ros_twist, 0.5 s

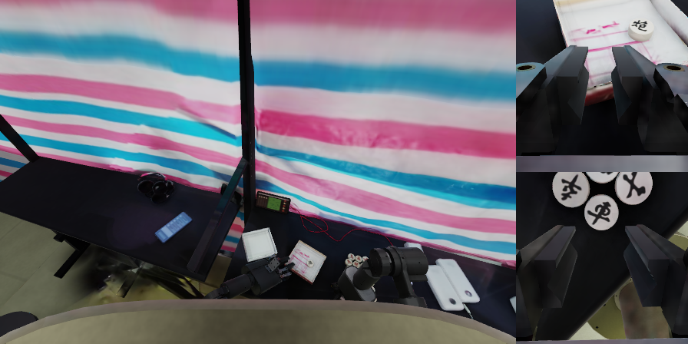R 336 -277 42, 1 -1 -100, -93 -38 -1, 33. L 472 -113 44, 50 -69 -53, -81 -59 0, 16. Base. Camera 116 0 883, 71 0 -70, 0 -100 0

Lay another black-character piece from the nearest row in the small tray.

right_twist: {linear: {x: -0.001, y: 0.004, z: -0.030}, angular: {x: 0.00, y: 0.00, z: 0.00}}
right_gripper: {position: 0.036}
left_twist: {linear: {x: 0.000, y: 0.000, z: 0.000}, angular: {x: 0.00, y: 0.00, z: 0.00}}
left_gripper: {position: 0.016}
cmd_vel: {linear: {x: 0.000, y: 0.000}, angular: {z: 0.000}}
